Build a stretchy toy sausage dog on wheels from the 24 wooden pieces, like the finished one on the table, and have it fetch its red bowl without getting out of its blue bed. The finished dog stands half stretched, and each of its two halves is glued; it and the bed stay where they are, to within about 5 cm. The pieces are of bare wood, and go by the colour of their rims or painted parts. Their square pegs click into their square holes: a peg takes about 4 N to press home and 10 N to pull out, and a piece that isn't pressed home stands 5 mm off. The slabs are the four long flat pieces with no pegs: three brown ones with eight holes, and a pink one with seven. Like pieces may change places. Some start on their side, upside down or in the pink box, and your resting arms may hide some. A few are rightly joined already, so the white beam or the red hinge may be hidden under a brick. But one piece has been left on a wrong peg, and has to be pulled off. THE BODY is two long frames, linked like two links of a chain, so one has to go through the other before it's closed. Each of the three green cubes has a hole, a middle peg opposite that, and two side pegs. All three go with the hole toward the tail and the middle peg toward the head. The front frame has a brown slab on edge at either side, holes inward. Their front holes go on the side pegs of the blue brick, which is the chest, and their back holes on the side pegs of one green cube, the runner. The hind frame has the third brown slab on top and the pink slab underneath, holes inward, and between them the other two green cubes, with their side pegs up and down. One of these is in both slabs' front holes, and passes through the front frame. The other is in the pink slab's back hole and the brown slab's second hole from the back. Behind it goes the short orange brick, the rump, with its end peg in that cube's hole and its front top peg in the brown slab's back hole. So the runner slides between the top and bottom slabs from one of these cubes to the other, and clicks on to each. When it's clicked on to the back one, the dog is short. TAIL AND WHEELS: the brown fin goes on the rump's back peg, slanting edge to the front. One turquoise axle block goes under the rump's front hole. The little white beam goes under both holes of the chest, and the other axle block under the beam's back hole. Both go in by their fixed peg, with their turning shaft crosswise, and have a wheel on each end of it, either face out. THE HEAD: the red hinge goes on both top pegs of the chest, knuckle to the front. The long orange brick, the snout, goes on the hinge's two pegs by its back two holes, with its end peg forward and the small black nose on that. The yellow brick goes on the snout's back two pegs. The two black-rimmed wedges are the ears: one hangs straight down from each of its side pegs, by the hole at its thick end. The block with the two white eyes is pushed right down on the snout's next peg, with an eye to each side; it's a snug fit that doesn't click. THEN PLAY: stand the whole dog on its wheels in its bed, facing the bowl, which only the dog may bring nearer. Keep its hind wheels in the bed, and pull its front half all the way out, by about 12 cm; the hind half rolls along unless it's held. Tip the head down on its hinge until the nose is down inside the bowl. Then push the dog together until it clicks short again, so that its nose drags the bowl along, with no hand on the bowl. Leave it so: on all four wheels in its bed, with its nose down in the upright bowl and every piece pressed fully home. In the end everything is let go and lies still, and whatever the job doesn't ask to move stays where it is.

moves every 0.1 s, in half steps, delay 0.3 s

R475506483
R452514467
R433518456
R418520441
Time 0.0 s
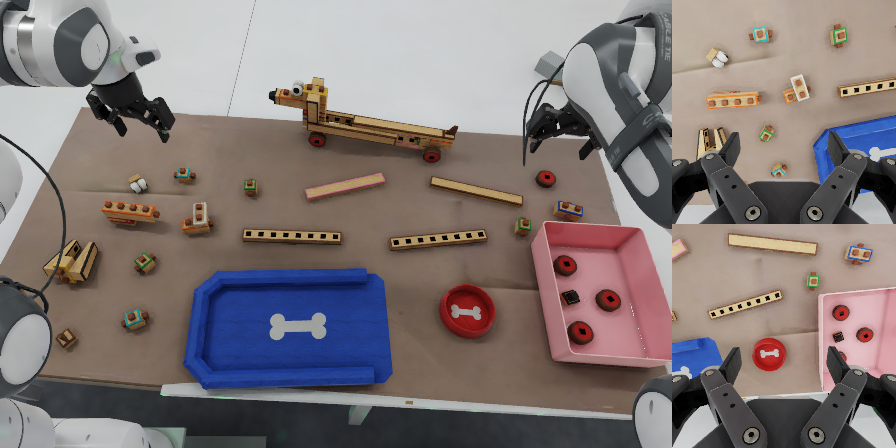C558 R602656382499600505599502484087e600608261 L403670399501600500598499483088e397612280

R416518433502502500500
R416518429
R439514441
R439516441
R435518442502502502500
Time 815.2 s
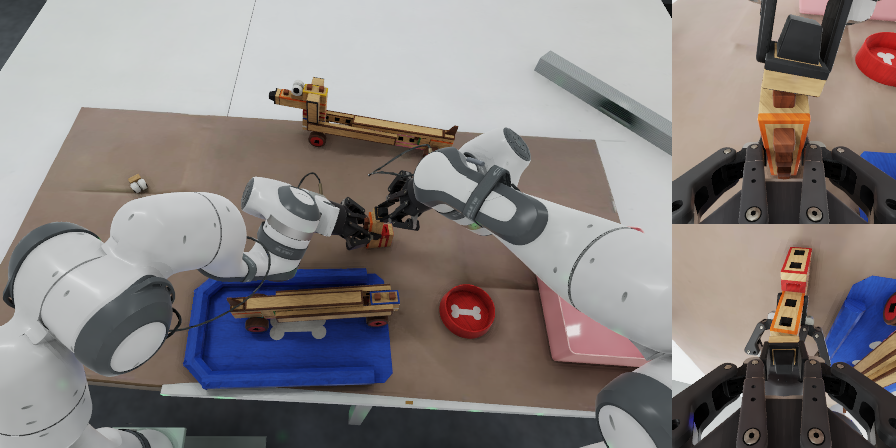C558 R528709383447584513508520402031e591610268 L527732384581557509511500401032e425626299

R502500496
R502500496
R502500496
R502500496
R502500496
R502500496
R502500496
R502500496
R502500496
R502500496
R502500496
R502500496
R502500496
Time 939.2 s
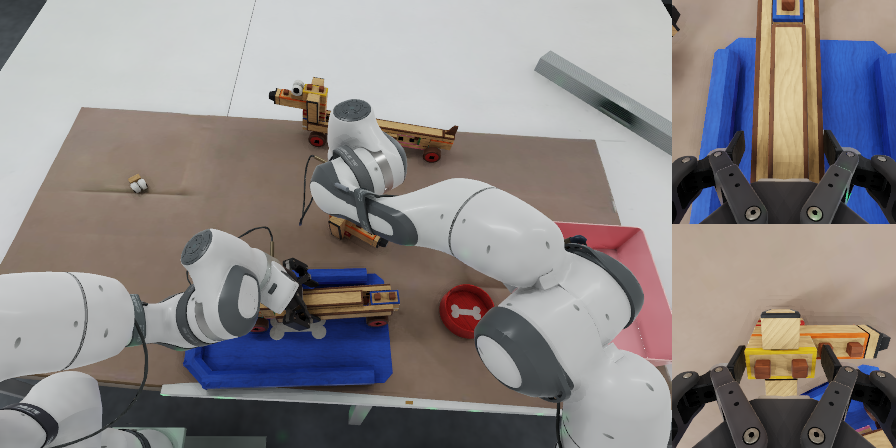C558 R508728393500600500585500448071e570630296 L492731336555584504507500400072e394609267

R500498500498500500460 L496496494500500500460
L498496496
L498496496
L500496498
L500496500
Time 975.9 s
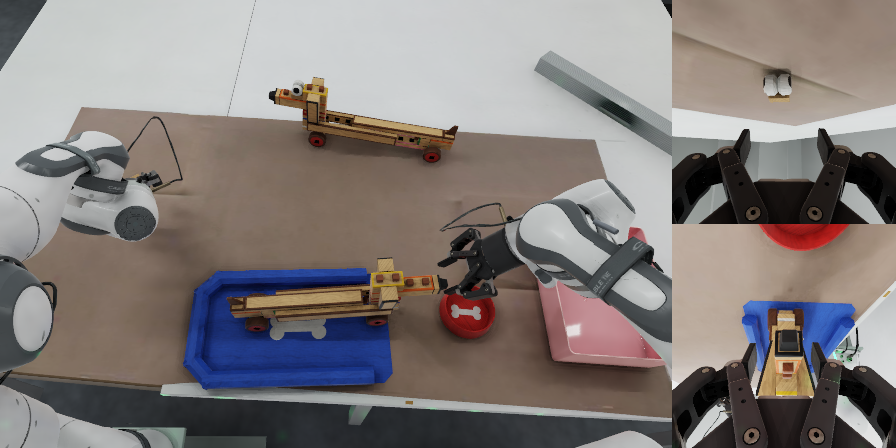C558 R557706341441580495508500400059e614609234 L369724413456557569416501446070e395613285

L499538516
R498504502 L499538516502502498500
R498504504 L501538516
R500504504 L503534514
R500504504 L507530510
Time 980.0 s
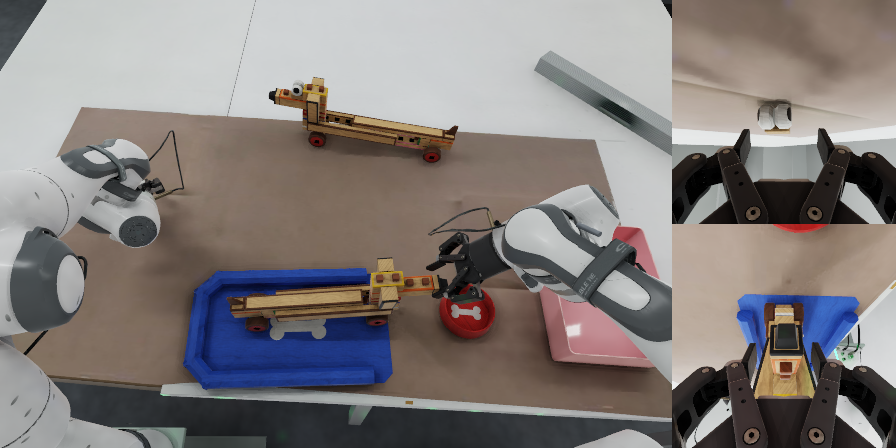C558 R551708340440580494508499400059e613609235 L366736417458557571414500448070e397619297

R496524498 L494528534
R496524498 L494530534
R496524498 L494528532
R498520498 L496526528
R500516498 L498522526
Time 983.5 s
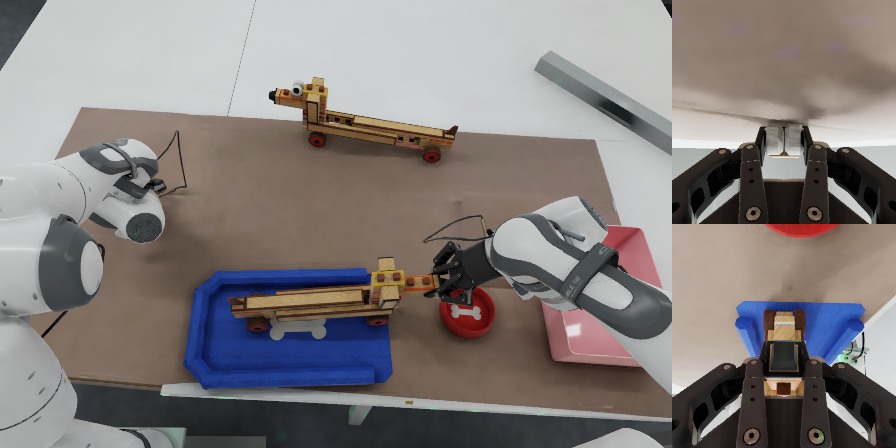C558 R549714340440580496507500400032e612609238 L364743423457556570415500447039e398624305

R498500504 L521420483498496496490
R498500504 L533408474493488488490
R498500504 L540406470491486484490
R498500504 L554420463489484481490
R498500504 L564436456487484481490
R498500504 L571452452487484479490
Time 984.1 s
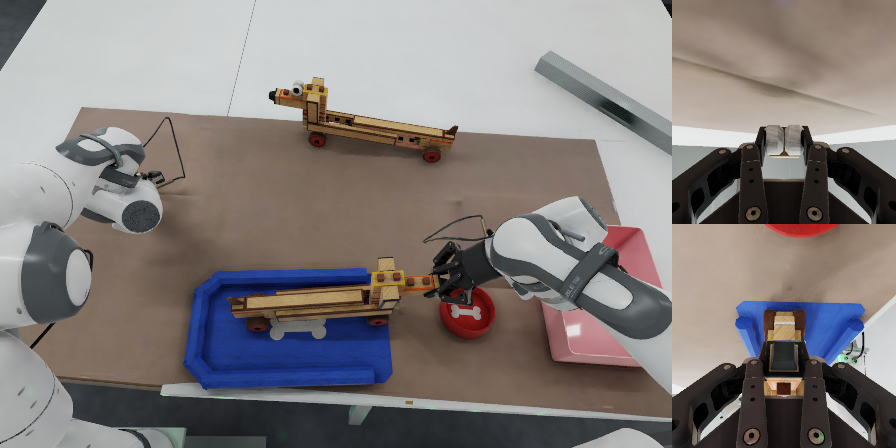C558 R549714339440580496507500400032e612609238 L366735423457558569415501447039e397621300

R498500504 L579468449485482481490
R498500504 L583478447485482483490
L587484447485482483490
L591488447485482483490
L589488449483482483490
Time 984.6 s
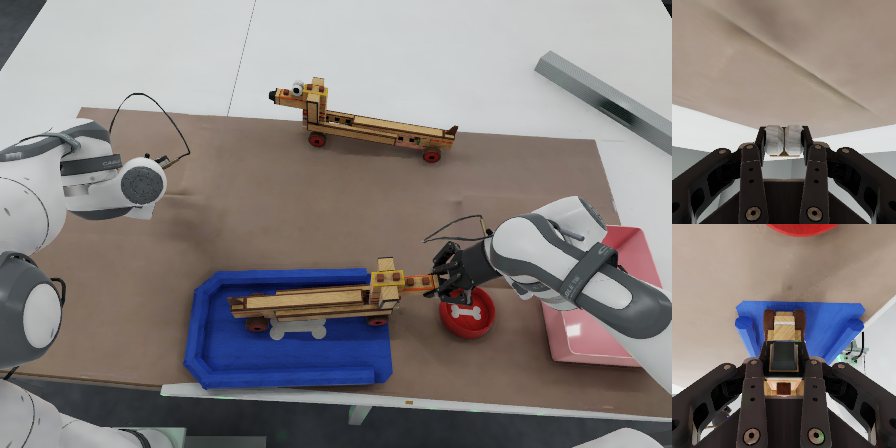C558 R549714340440580496507500400032e612609238 L379720417460570560421508439039e396614285

L587488449483482483490
L587486449483482483490
L587486449483482483490
L587486449483482481490
L589486451483482481490
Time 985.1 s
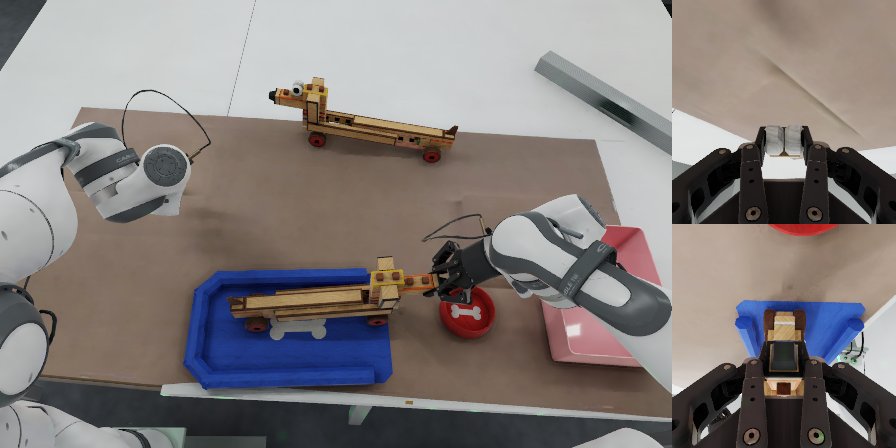C558 R549714340440580496507500400032e612609238 L396716410464579550429512431038e397611278

L590484455483482481490
L590482459483482483490
L592482461483482483490
L594482463483484483490
L596482462483484481490
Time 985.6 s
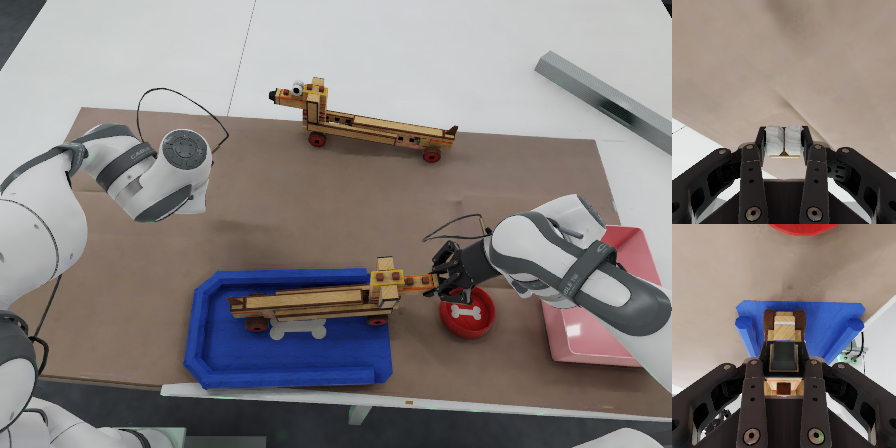C558 R549714340440580495507500400032e612609238 L413713402470587540438514423038e398610273

L596482462483482481490
L596482460483482481490
L596482460483482481490
L598484458483480481490
L600484458483478481490
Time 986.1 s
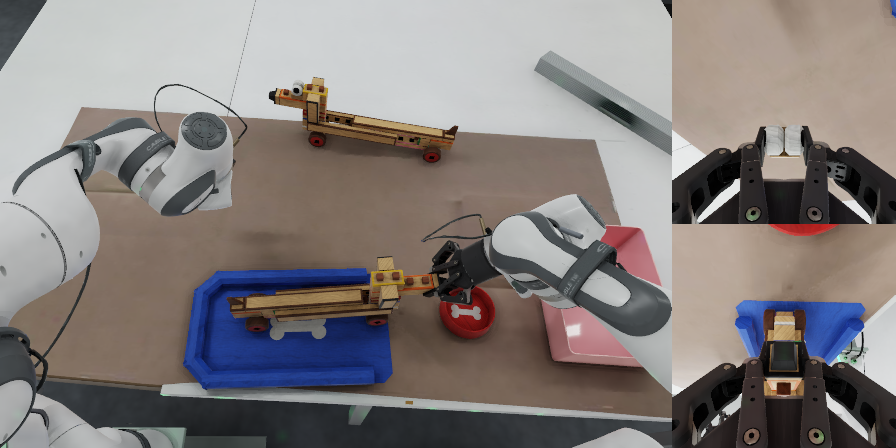C558 R549714340440580495507500400032e612609238 L428709396477592531446514417038e400610271

L602486458483478481490
L604486460483476481490
L604488460481476481490
L604490462481476481490
L606490464481478481490
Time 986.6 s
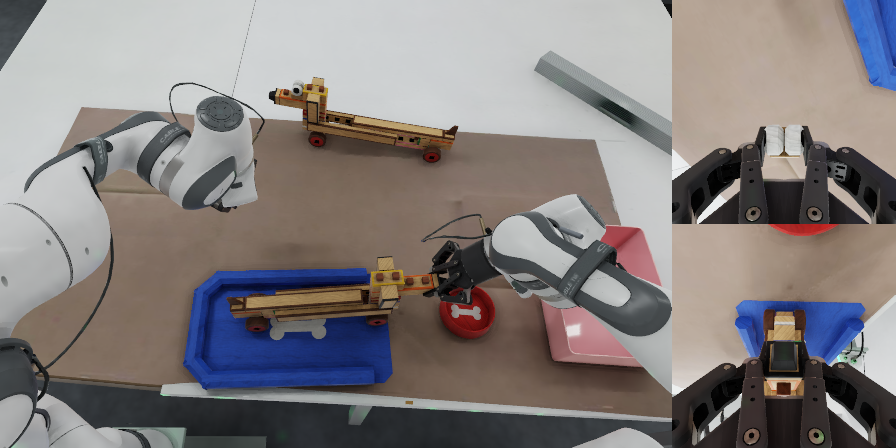C558 R549714340440580495507500400032e612609238 L444705389487597521453513412038e401610271

L608494466481478481490
L608496468479478481490
L610496468479478483490
L610496468479478483490
L612496467479478483490
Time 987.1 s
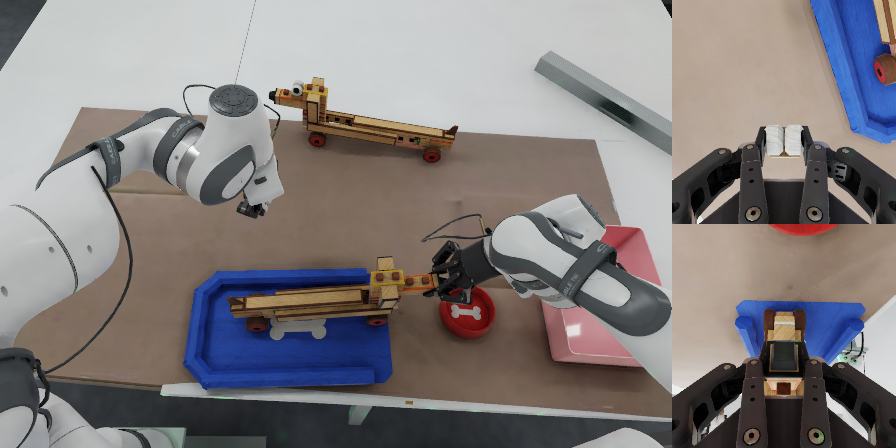C558 R549714340440580495507500400032e612609238 L462700380499599512464511407038e403610271

L612496465479478481490
L612494463479478481490
L612494463477478483490
L612494461477478483490
L614494463477478483490
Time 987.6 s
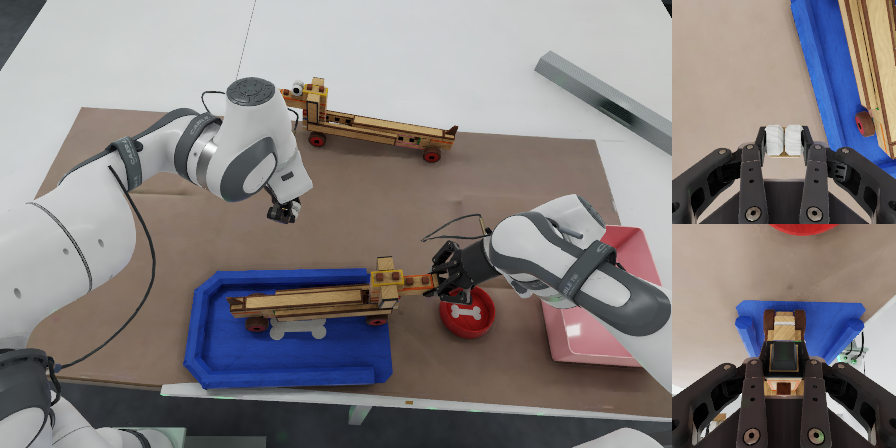C558 R549714340440580496507500400032e612609238 L479696374511599504474507404038e406611272

L614494463477478481490
L614494463477480481490
L614494463477480481490
L614494463477480483490
L616494463477480483490
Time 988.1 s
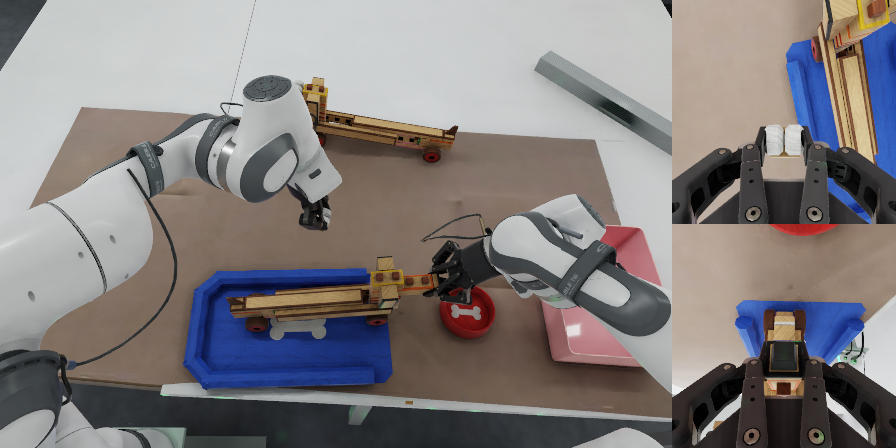C558 R549714340440580496507500400032e612609238 L496692367523597497485501401038e409611274

L618494465479480481490
L618494467479478481490
L618496467479478481490
L610496468479480483490
L603498472479482485490
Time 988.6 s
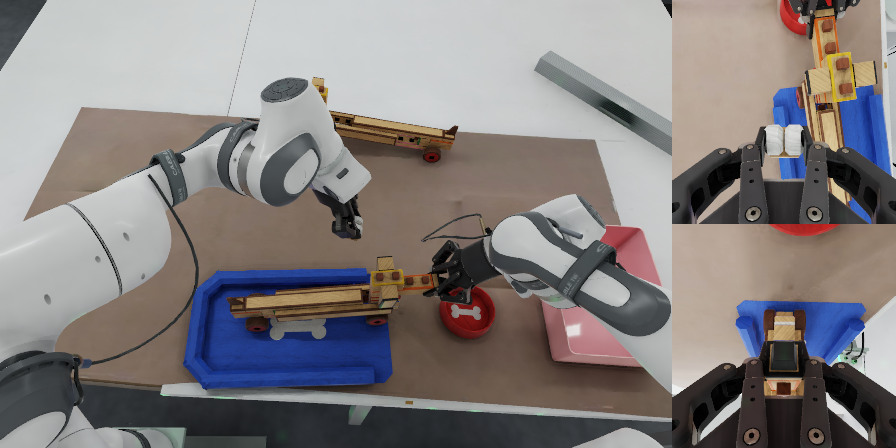C558 R549714340440580496507500400032e612609238 L513688360535593491493493401038e412612275

L589500477481484487490
L571504484483488491490
L561512486485488491490
L557518489486490493490
L555522487486490493490
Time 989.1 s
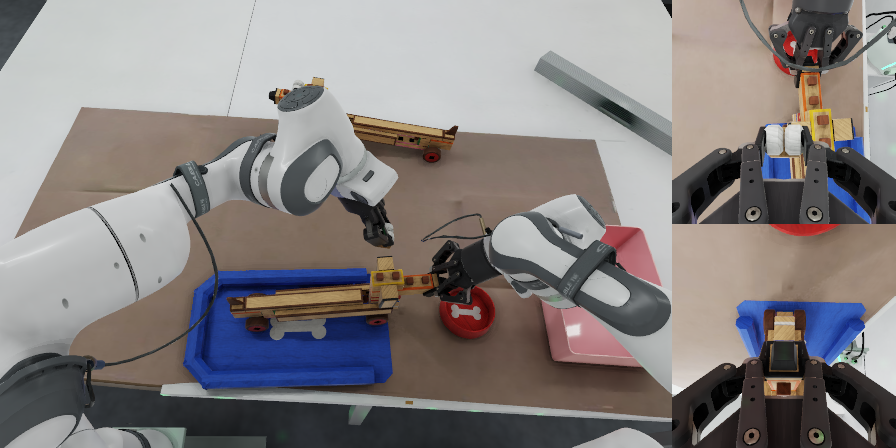C558 R549714340440580496507500400032e612609238 L527685354545588488500486401038e414613276

L551524487486490493490
L549524487488490495490
L547522487488490495490
L545522485488490495490
L543522485488492495490
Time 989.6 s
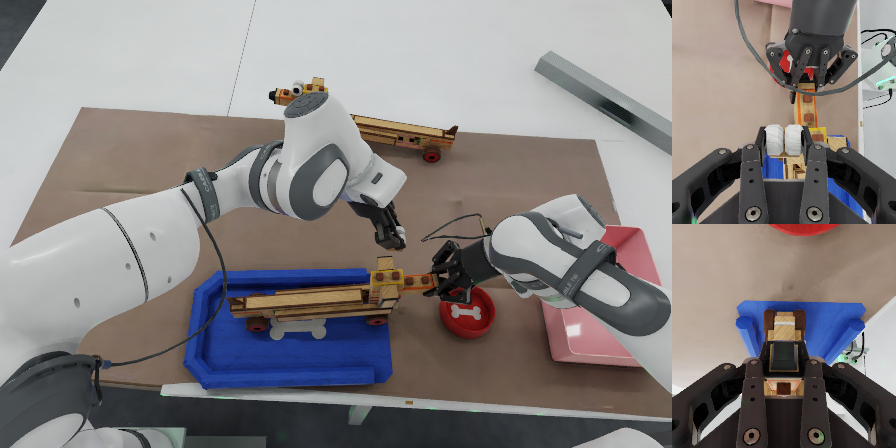C558 R549714340440580496507500400032e612609238 L532685353549586487502484401038e416614277

L537522488488492497490
L531522488488492499490
L527520490488494499490
L527518490490494499490
L525516491490494499490
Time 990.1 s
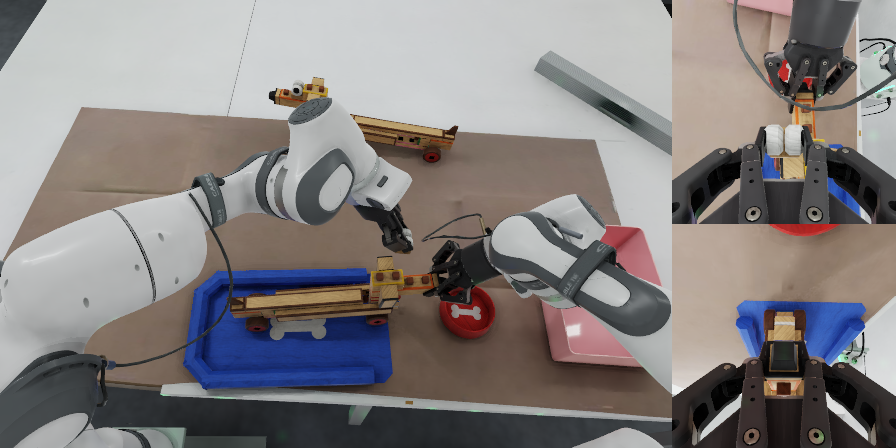C558 R549714340440580496507500400032e612609238 L535686352551585486503482402038e417614278

L525516491490494499490
L524516493492496498490
L518510497494496500490
L512504501
L506496504
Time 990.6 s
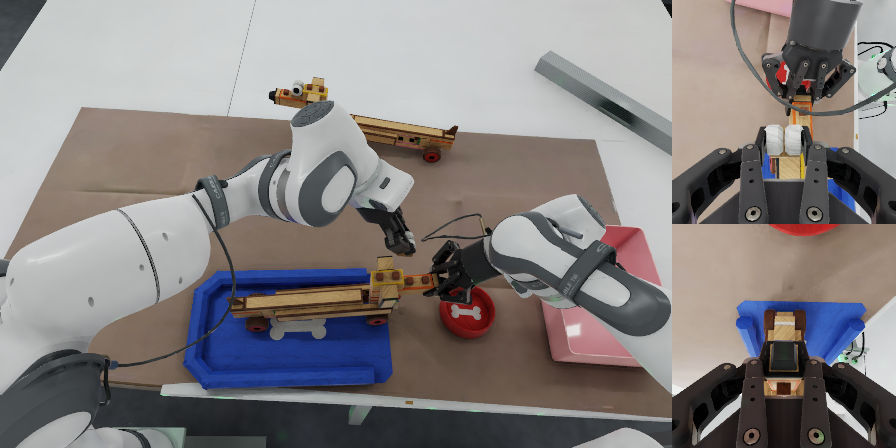C558 R549714340440580496507500400032e612609238 L537688351552584485505479402038e418614278

L502494504
L498494500
L496498498
L494500498
L494502496
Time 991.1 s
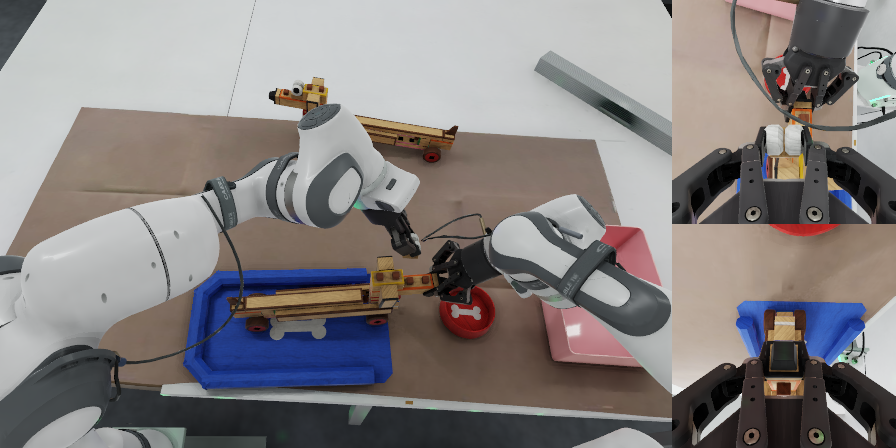C558 R549714340440580496507500400032e612609238 L540689351552584484507478403038e420615280

L494500496
L494500496
L494500498
L494500498
L496500500
L496500500
L496500500
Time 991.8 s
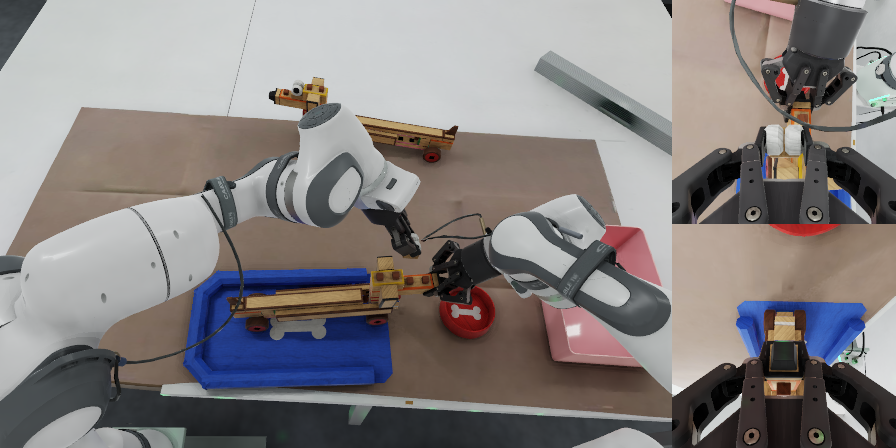C558 R549714340440580496507500400032e612609238 L540689351552584484506477403038e420615279

L496500500
L496500500
L496500500
L503506482
L512514463
L515522449
L515526441
L509530451
L504532464
L499522478
L499522486
L501520490
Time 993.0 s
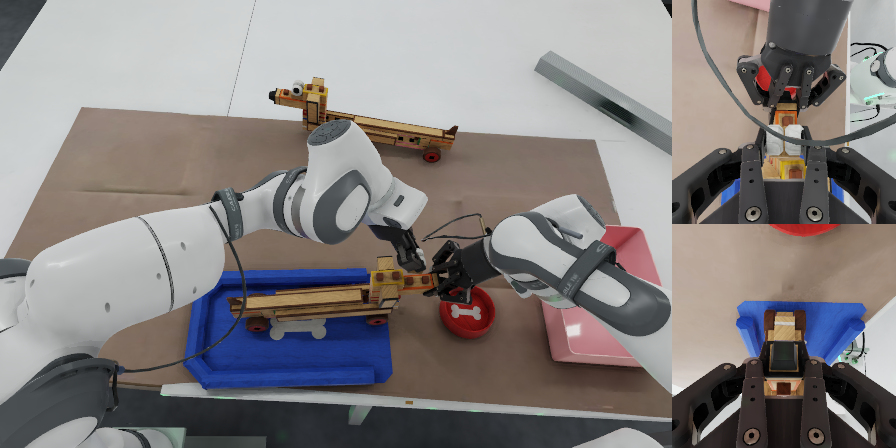C558 R549714340440580496507500400032e612609238 L542692344551584482505476403038e420615278

L504518492502498494490
L506516492502498494490
L506516492502500494490
L508514492502500494490
L508514492502502494490
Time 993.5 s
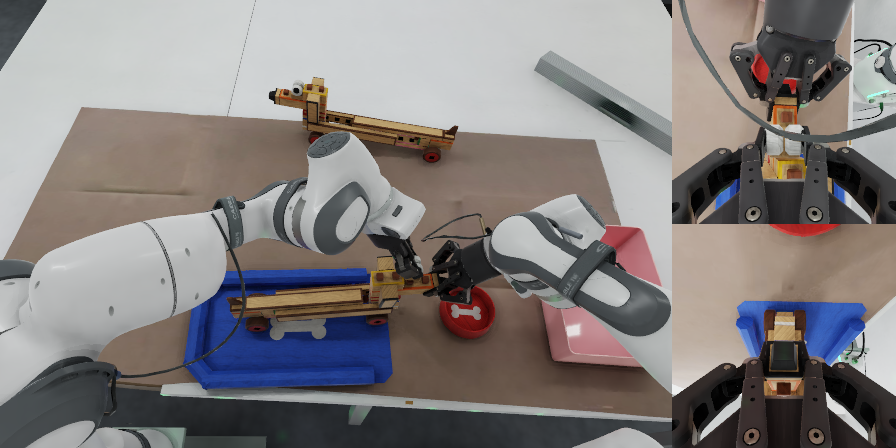C558 R549714340440580496507500400032e612609238 L541697343550585483507477403038e420615278

L510514493504502494490
L510514493504502494490
L510514495504502494490
L510514495504502494490
L510510495504502494490
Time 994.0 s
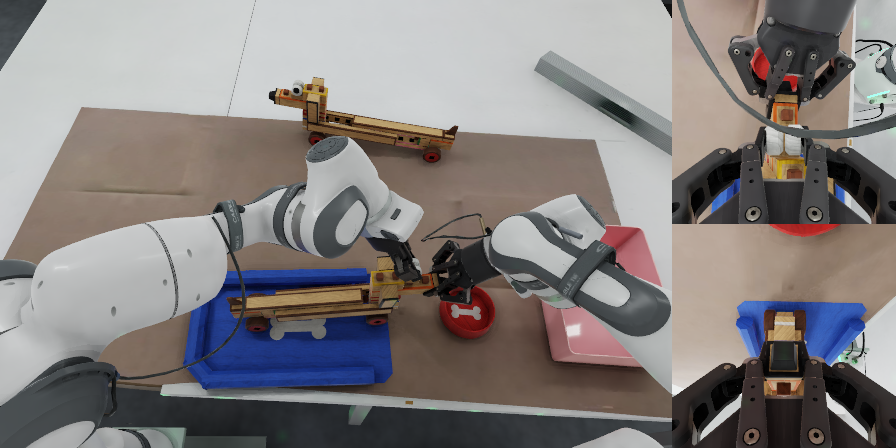C558 R549714340440580496507500400032e612609238 L541699342551585483508476403038e420615278

L510510495504504494490
L510510495504504494490
L510510495504504494490
L508508496
L504506496
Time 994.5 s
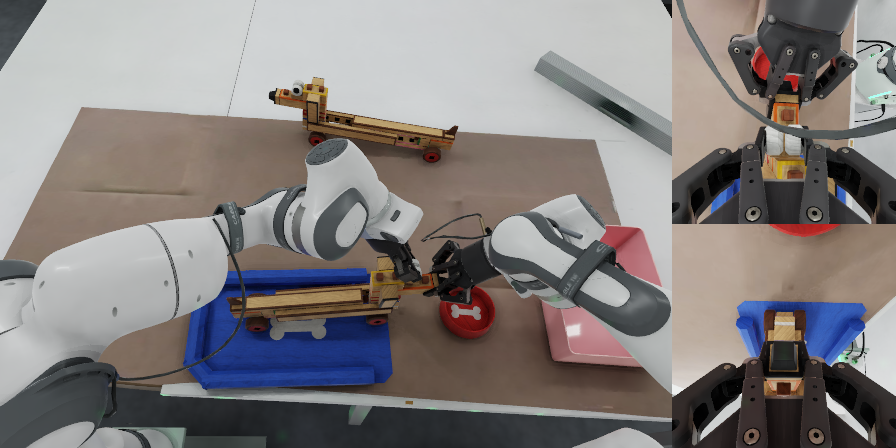C558 R549714340440580496507500400032e612609238 L541699342551584483508476403038e420615278

L502506498
L502506498
L502506498
L500506498
L500502498
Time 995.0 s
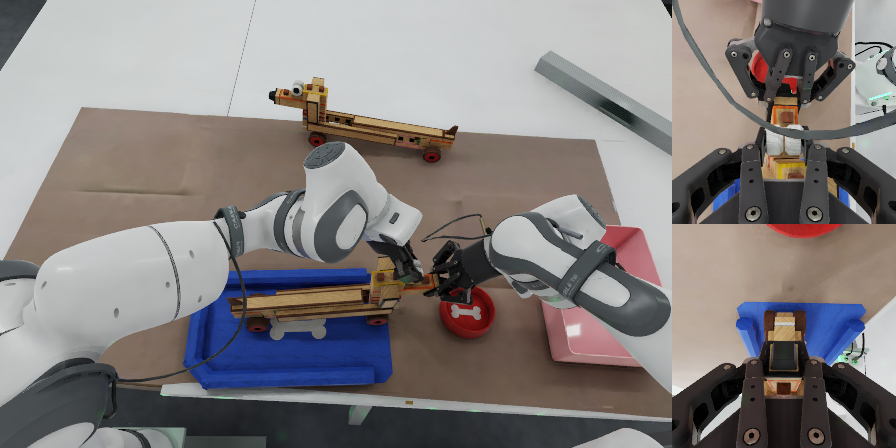C558 R549714340440580496507500400032e612609238 L542700342553583484506477403038e420615277

L500500498
L500498498
hold
L498498498
L496498498
L494498498
L492498498
L490498497
L490500497
L488500497
L486500497
L486500495
L488500495
L488500493
L487500491
L487500489
